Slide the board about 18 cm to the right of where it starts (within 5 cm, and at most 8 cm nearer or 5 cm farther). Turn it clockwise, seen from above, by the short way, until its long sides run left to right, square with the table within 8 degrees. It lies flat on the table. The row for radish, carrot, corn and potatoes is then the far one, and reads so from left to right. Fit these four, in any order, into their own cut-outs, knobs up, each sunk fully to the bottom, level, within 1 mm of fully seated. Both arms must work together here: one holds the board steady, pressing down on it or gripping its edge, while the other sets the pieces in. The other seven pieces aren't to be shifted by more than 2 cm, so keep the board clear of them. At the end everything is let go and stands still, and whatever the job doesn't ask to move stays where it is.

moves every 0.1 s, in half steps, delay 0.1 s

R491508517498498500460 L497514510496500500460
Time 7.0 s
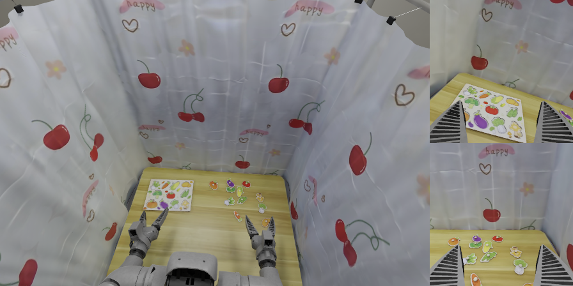C549 R556763358504535594600500496118e524722199 L422763368507536593596471504119e429722204

R482514533494496500460 L491530521494500502460
R472520558492496499460 L489542537490500505460e443568542
R465524575492494499460 L485554547488502505460e428582559
R458530593490492499463 L488562563485506509463
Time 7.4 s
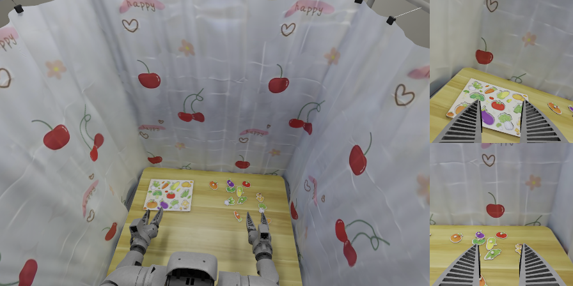C549 R551768366501540592600501498053e527734207 L419771372505542591596474507054e424731210

R453538606486490497486 L479572574483504511486
R452540612486490497500 L478572582483504513500
R454542614486492497500 L474576584483502517500
R454552610484492497500 L472572580485504519500
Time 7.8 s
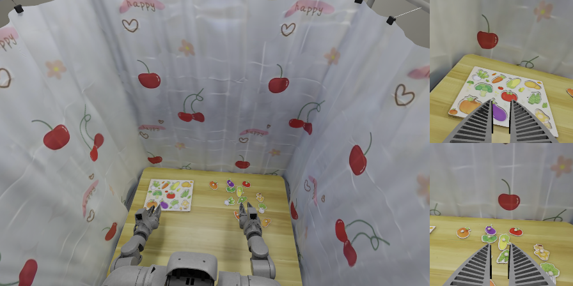C549 R540778385495550586600501505028e533757234 L415788385503555584598483507027e413750231

R455560603484492495500 L475570574487504517500e447538608
R458572585484494495500 L478564560489504517500
R461582567484496495500 L483560549491504515500
R467584544484500497500 L484552535493502511500
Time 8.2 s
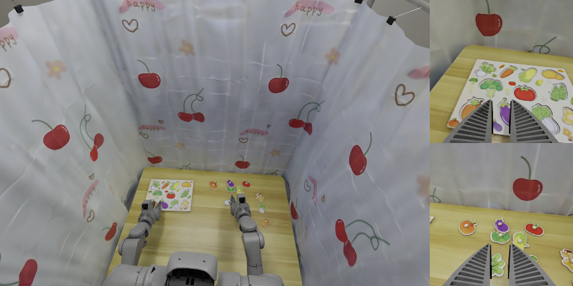C549 R529794403491561579599500511028e532765261 L411803398498562578600495506027e405757249

R472580528486500497500 L488544527497500508500
R479566518490500499500 L491532517
R487554515492500499500 L495524508
R493538511 L496512504
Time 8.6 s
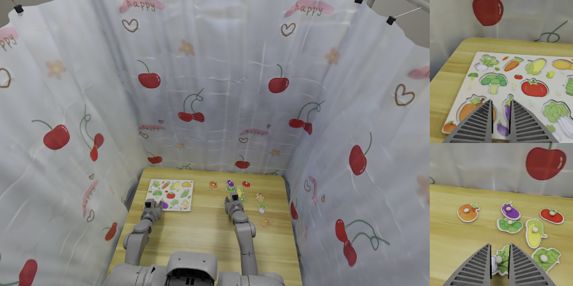C549 R524810407491569572599501512028e529765268 L409812402496564576600500506027e403759255

R497526508 L498504500
R500512504
R502506500
hold
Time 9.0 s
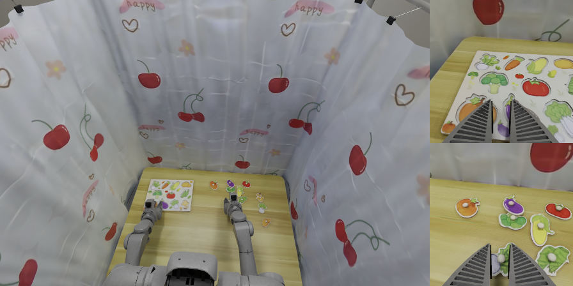C549 R523814408491570571599501512028e529765269 L409813402496564576600500506027e403759255

hold
R502506498 L500506500
R502510496 L500510500
R502512494 L500512498
R504508496 L500508498
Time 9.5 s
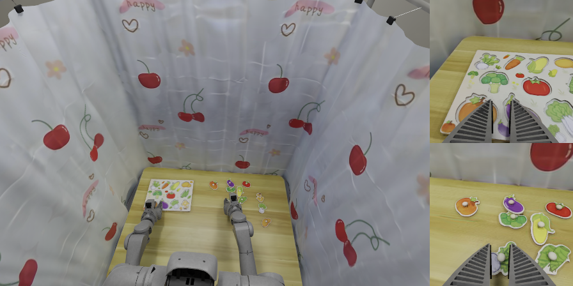C549 R523815408491570571599501512028e529765269 L409814402496564577600500506027e403758255

R504510496 L502510498
R502512498 L502512500
R502512498 L500510498
R504506500 L500504498
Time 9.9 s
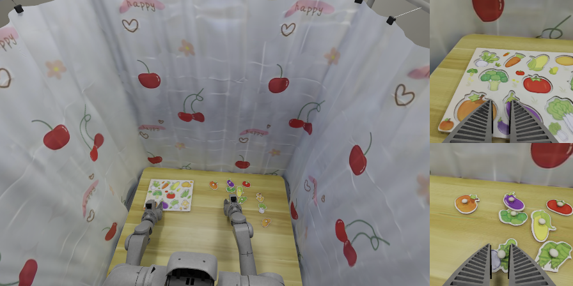C549 R523817408491570571599501511028e529765268 L409816402496564577600500506027e403758254

hold
hold
hold
R502502500500500500472 L500502500500500500472
R502502500500500500472 L500502500500500500472
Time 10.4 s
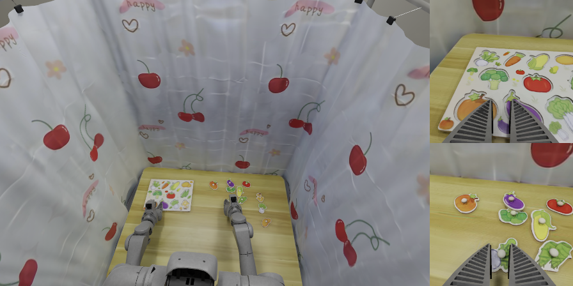C549 R523817408492570571599500511020e529765267 L409816402496564577600500506018e403758254

R500500500500500500488 L500500500500502500492
R500500498498500500489 L500500500500500500494
R500500498498500500489 L498500500500500500494
L498500500500500500494
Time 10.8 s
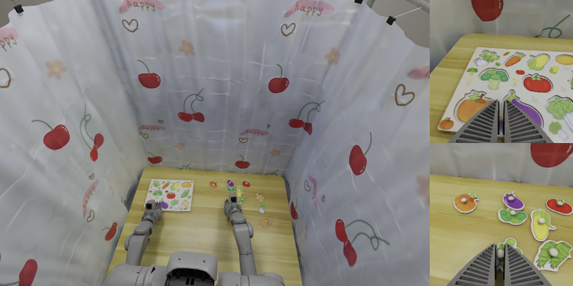C549 R523817408492570571599500511012e529765268 L409816402496564577600500505007e403758254

R498488500
R494476500
R470470506502494500490 L500496500498500500494
R449470510502488500490 L500492500494500500494
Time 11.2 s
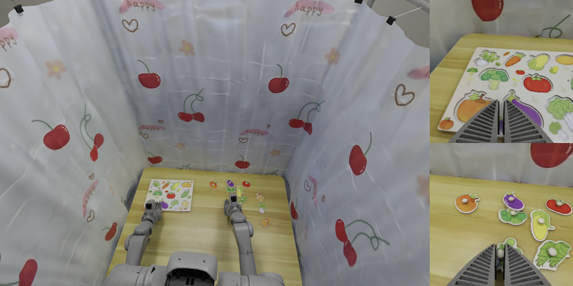C549 R522815407491570570599500512012e529764269 L409816402496564576600500505007e403758254

R437476510502484500490 L512492493
R431480513502482502490 L523492488
R445488510500486502490 L525496486
R440492508500486500490 L535500478
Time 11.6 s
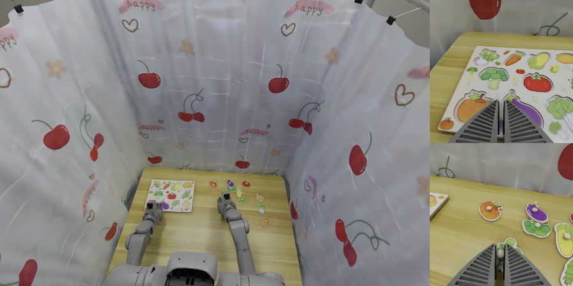C549 R510811409484570570598500522012e529765272 L411815400496566575600501505007e404759254

R426492507500482502490 L552498468502502500494
R440494508500484502490 L546496473
R445494510502486502490 L544498475
R432494509502484502490 L558496474500502500494
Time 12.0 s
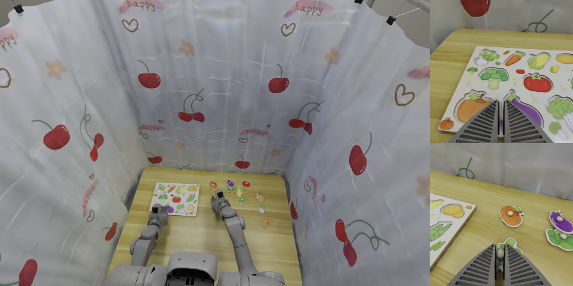C549 R498811410477570568595501532012e530764276 L420816395497566575600501504007e407758250

R434490509502484502490 L556496474
R437490510502484502490 L554496476
R431492513502484502490 L563496478
R435492513500486502490 L559496480
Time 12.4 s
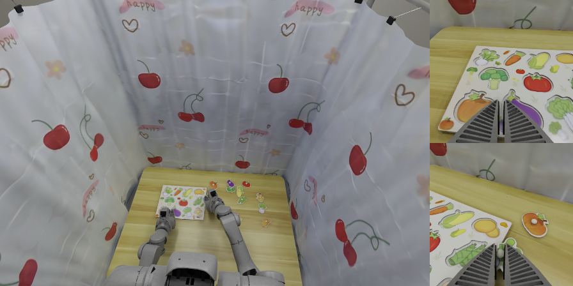C549 R486811411469570565591501542012e530764280 L433816389497566575600501503007e411758246

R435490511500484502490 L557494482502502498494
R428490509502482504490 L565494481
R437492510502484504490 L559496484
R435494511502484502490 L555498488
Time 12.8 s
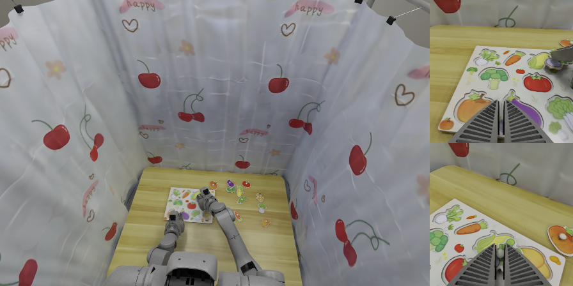C549 R474811413462569561586501552006e530763286 L446815385499566575600500501007e416758244

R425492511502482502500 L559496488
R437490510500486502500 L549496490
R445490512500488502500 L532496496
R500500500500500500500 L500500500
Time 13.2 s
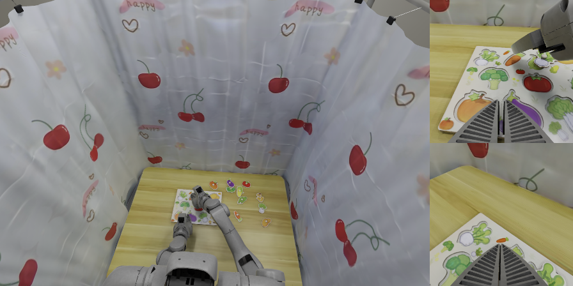C549 R462812414456569557580501560000e529761291 L456816382499566575600500501007e420758244

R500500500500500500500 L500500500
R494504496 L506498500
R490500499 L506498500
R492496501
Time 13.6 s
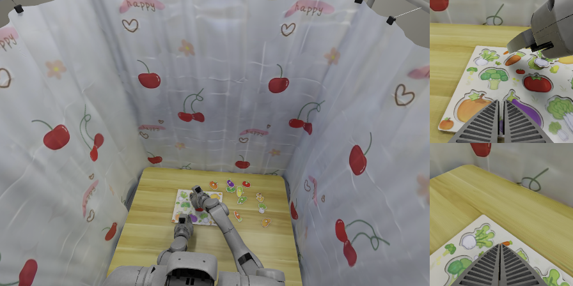C549 R462812414456570557580501560000e529761292 L457816382499566575600500501007e420758243

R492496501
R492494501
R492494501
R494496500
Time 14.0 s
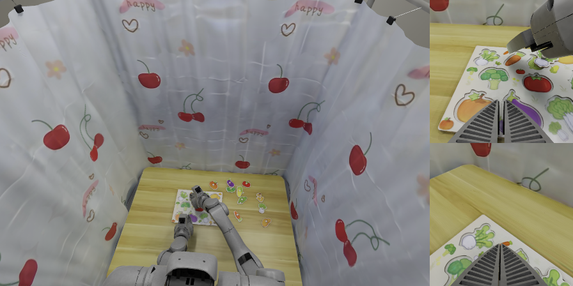C549 R462812414456570557580501560000e529761293 L457816382499566575600500502007e420758243

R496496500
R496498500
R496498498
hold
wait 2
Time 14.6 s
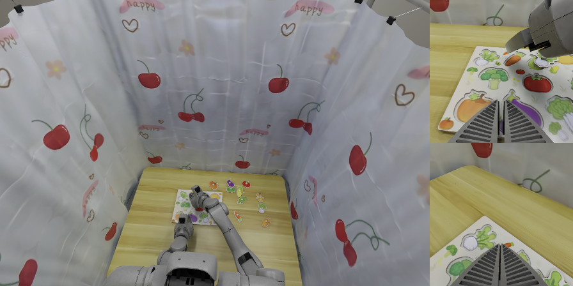C549 R461812414456570557579501561000e529761293 L457816382499566575600500502007e421758243

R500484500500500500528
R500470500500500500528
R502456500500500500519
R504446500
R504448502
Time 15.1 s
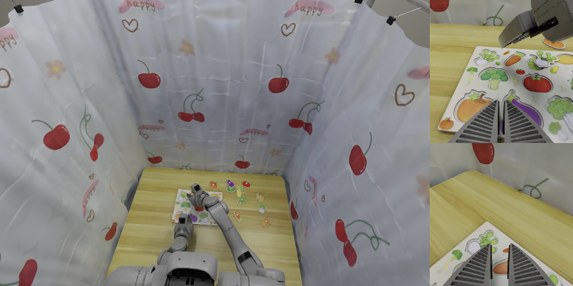C549 R461805414455569557579501561026e528760294 L457816382499566575600500502007e421758243

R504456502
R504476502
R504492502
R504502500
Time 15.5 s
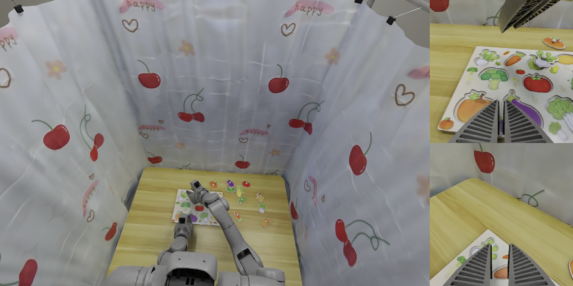C549 R461798414455569557579501561026e527759297 L457816382499566575600500502007e421758243

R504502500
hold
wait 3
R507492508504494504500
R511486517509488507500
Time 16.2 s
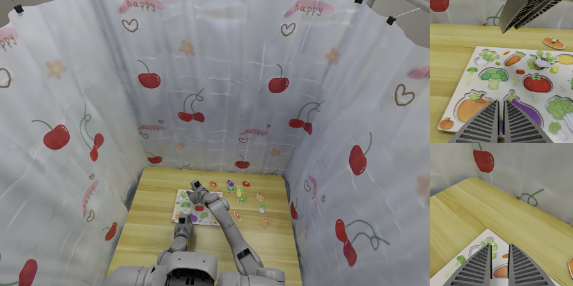C549 R461798414454569556579502562026e529759297 L457816382499566575600500502007e421758243

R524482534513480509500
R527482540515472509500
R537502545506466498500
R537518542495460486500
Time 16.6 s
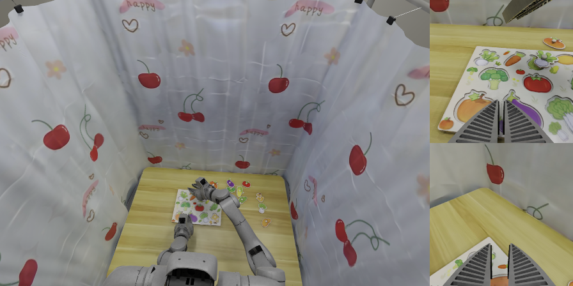C549 R463795419440562551566503575026e542758303 L457816382499566575600500502007e421758243

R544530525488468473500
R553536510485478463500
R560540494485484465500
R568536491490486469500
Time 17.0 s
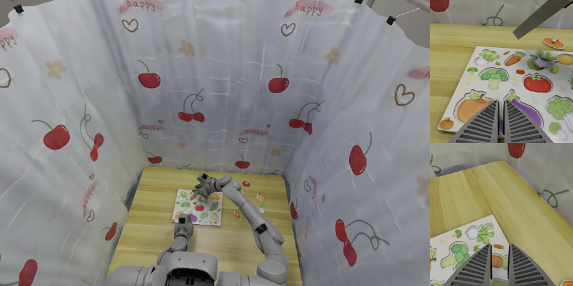C549 R469803418443577529548502588026e551746320 L457816382499566575600500502007e421758243

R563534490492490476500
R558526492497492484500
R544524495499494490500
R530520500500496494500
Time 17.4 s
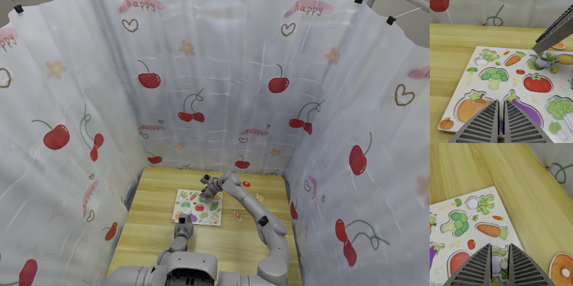C549 R479810414453586520541501591026e555741325 L457816382499566575600500502007e421758243

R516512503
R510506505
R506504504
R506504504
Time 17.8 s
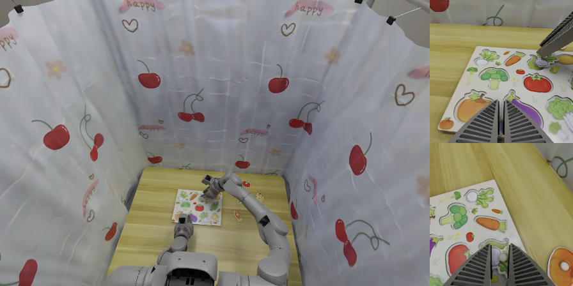C549 R481811414454587519540502592026e556740325 L457816382499566575600500502007e421758243

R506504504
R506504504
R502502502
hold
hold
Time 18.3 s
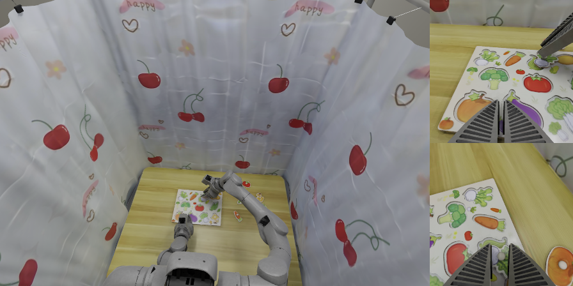C549 R482811414454587519540501592026e556740325 L457816382499566575600500502007e421758243

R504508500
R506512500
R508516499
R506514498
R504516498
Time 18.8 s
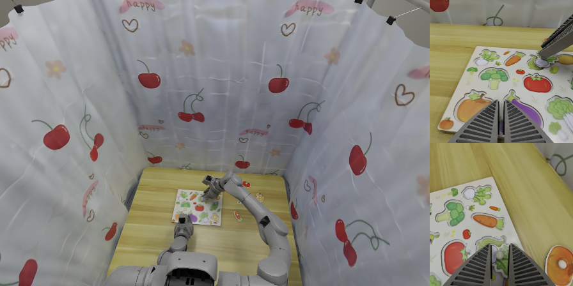C549 R482813415454587519539501592026e557741325 L457816382499566575600500502007e421758243

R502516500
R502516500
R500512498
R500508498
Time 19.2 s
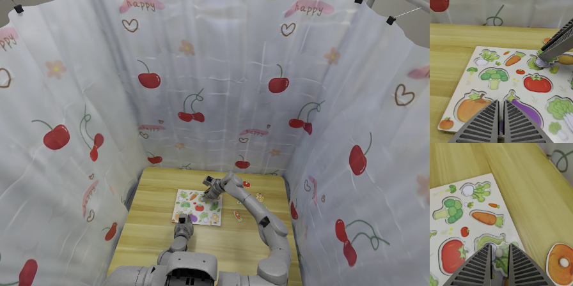C549 R483815415454587519539501592026e556741325 L457816382499566575600500502007e421758243

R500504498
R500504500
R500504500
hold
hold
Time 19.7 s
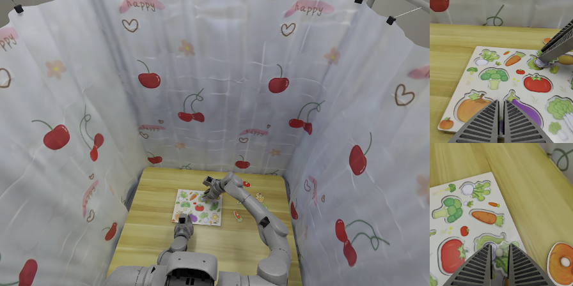C549 R483815415454587519540501592026e556742324 L457816382499566575600500502007e421758243

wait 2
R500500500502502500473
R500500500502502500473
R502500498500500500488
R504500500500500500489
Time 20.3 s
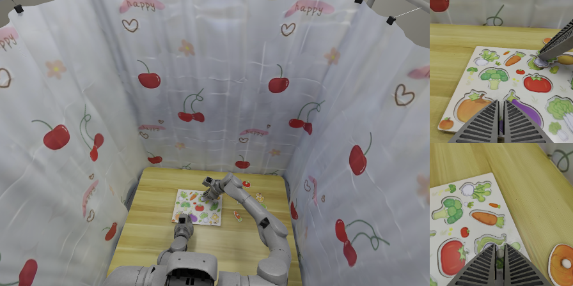C549 R482816415454587520540500592012e556742324 L457816382499566575600500502007e421758243

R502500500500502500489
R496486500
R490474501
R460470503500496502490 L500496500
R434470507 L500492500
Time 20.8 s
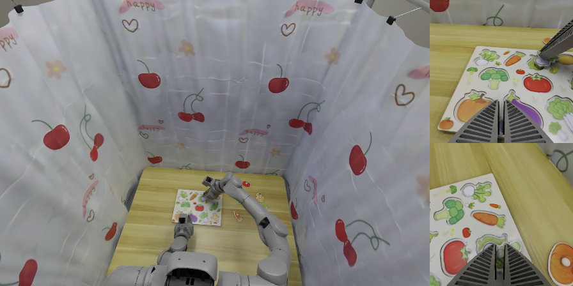C549 R481814414454587520540500592012e555742324 L457815382499566575600500502007e421758243

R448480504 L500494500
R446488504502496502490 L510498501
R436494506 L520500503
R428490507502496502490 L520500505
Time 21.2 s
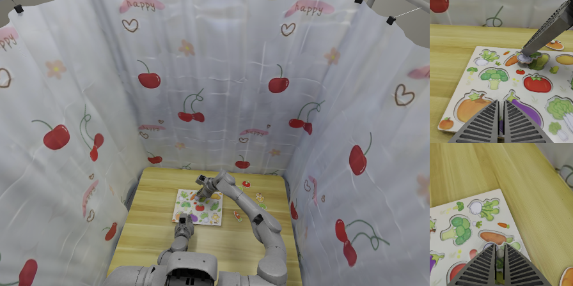C549 R471811414453587518538501592012e548740327 L458815382499566575600500502007e421758243

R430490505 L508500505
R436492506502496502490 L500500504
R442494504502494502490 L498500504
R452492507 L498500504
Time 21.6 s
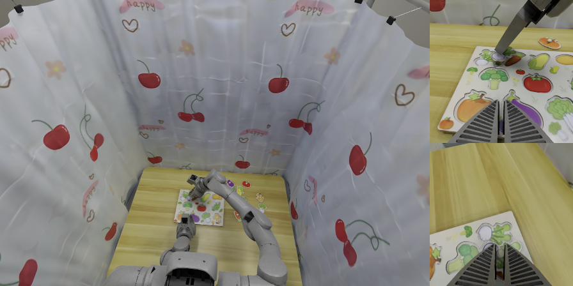C549 R459811414452586517536502593012e539738329 L460815382499566575600500502007e422759244

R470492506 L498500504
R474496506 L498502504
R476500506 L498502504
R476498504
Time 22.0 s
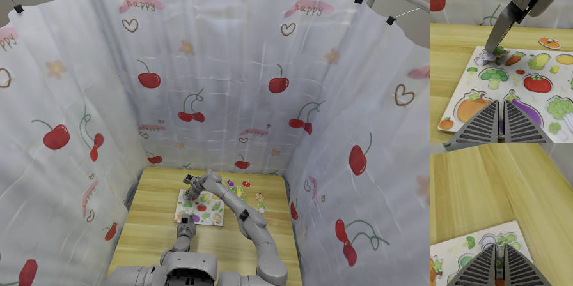C549 R453812415452586517535502594012e534737330 L460816382499566575600500502007e422759244

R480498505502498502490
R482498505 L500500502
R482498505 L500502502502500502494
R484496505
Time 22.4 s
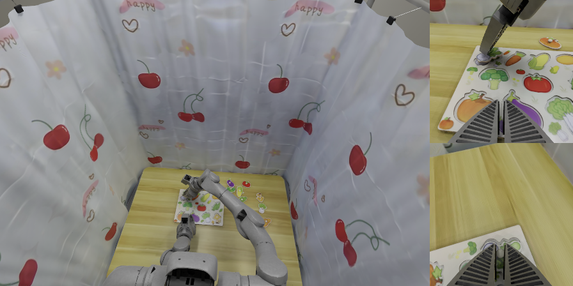C549 R450813415452586516535502594012e532737330 L460816382499566575600500502007e422759244

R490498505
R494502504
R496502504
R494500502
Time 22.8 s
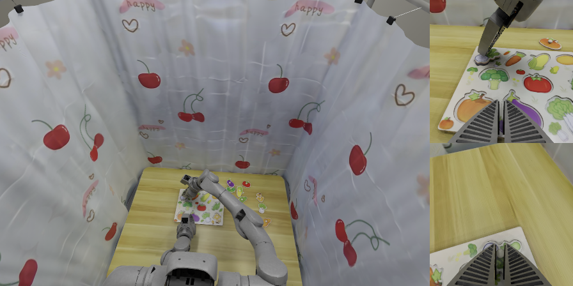C549 R449813415451586517535502594012e531736330 L460816382498565576600500502007e422759244

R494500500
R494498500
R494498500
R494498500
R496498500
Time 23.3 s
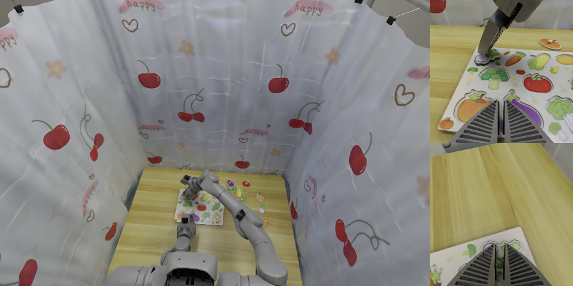C549 R449813416452586517535501594012e530736330 L460816382498565576600501502007e422759244

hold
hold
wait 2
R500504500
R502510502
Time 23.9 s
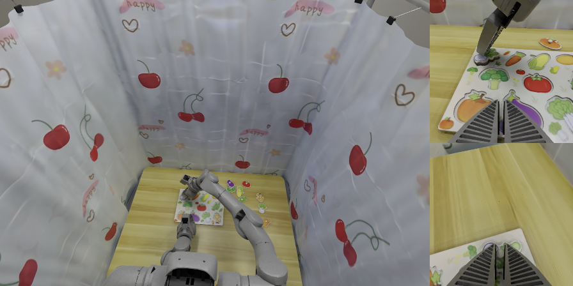C549 R449813416451586517534501594012e530736330 L460816382498565576600501502007e422759244

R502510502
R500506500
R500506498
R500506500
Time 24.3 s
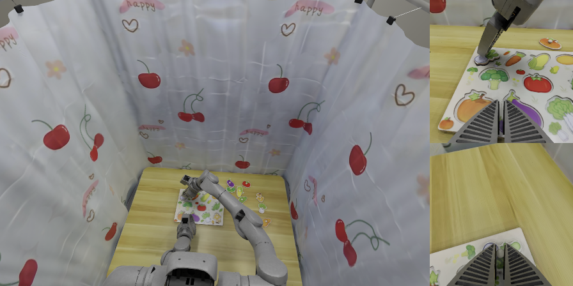C549 R449815416451586517534501594012e530737330 L460816382498565576600501502007e422759244

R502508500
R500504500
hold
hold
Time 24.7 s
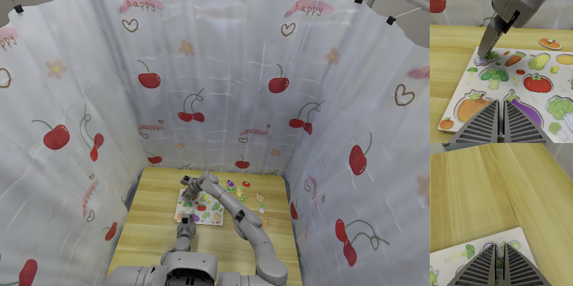C549 R449816416451586517534501594012e530737329 L460816382498565576600501502007e422759244

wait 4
R500500500500498500517
R500500500500498500517
R500496500500500500514
R500494500
R508486497500498498500
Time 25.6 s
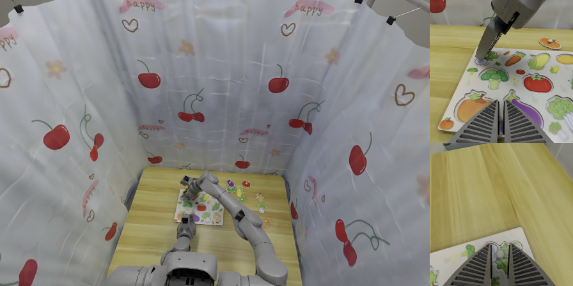C549 R448816416451586517534501594026e530737330 L460816382498565576600501502007e422759244

R518478497498496496500
R541480489497490488500
R563482482495486482500
R591484478494480474500
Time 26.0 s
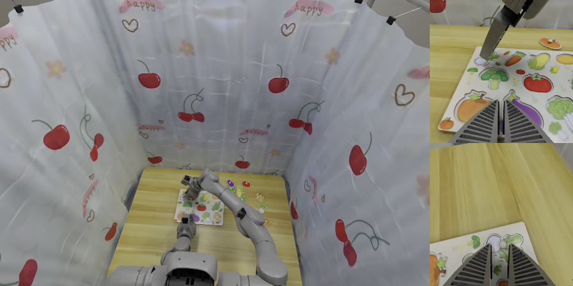C549 R454813413455589512528501596026e534734332 L460816382498565576600501502007e422759244

R608486474496474468500
R622484473498472466500
R628484471497470464500
R628486471501468462500e572438529
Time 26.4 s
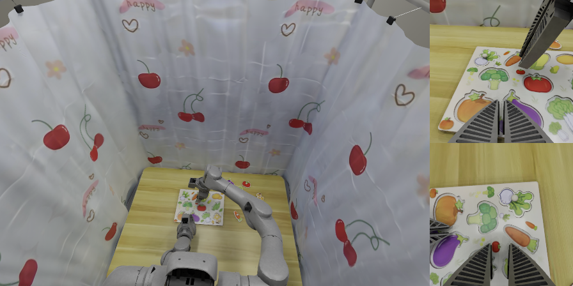C549 R476812404476597501509502600026e544727337 L460816382498565576600501502007e422759244

R624486471503468464500e572432527
R622480471506468466500
R622484465505468464500
R620490467508468465500
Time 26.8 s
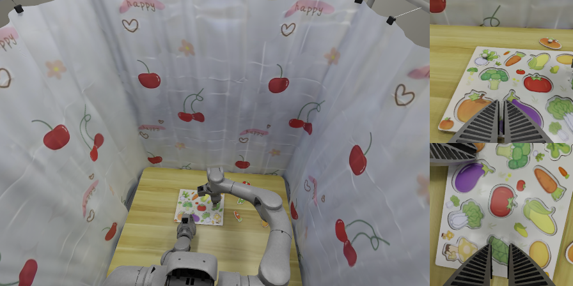C549 R502812396504600500485501599026e558716341 L460816382498565576600501502007e422759244

R614492468510470467500e558436504
R602496469510476471500e548436503
R585490480510478477500
R569496483511482481500
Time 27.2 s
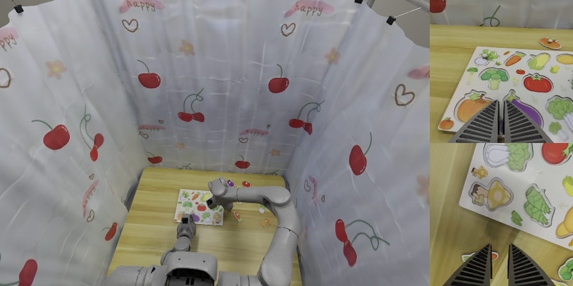C549 R525812389526596509465501594026e569706341 L460816382498565576600501502007e422759244

R557502486509486485500
R533510492505490490500e502470506
R518514497504494494500e491474511
R502502504
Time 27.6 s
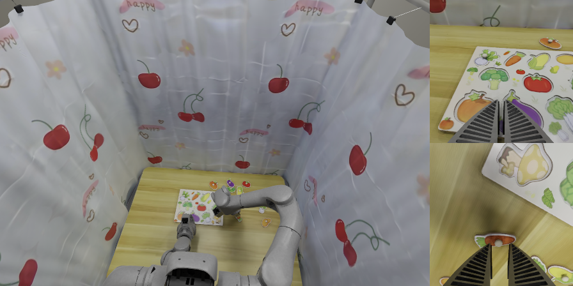C549 R535814386534593516456501590026e572701341 L460816382498565576600501502007e422759244

hold
R502500496
R502500494
hold
